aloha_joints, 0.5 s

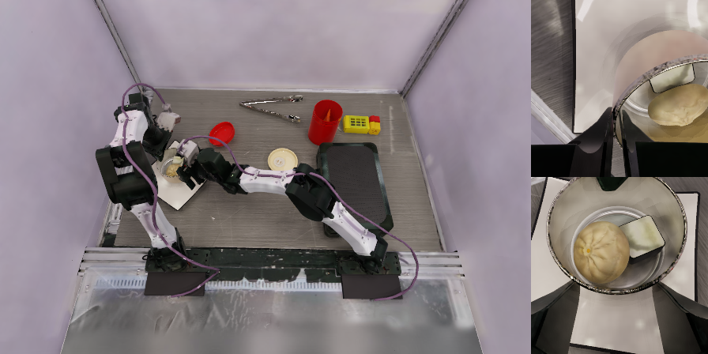R joints 64 142 108 13 1 -1, 299 304 82, 41 84 -36, 90 -44 1, 65. L joints 16 106 82 -55 8 40, 347 402 94, 21 -8 -97, -43 -90 -2, 4. Camera -198 39 981, 47 -1 -88, 1 -100 1
[0.271, 1.845, 1.434, -0.967, 0.139, 0.703, 0.05, 1.116, 2.484, 1.880, 0.231, 0.009, -0.017, 0.74]

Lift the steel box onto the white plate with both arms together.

[0.283, 1.871, 1.371, -0.905, 0.174, 0.715, 0.00, 1.123, 2.529, 1.902, 0.249, 0.018, -0.004, 0.73]
